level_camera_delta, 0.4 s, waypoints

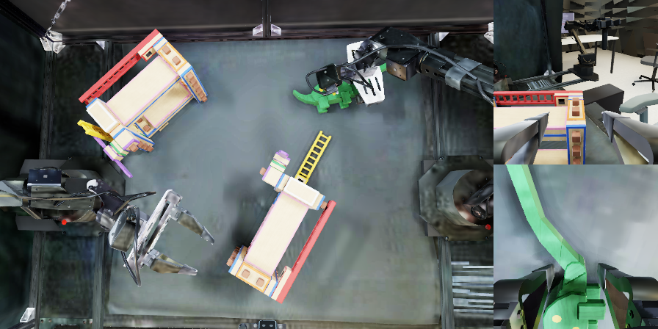R 233 840 274, 2 99 -11, 22 -11 -97, 49. L -119 609 -99, 86 9 -50, -50 1 -87, 53. Camera 862, -6 99 10, 100 6 0

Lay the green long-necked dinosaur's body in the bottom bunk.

R499500501500500500457 L499501500500500500501
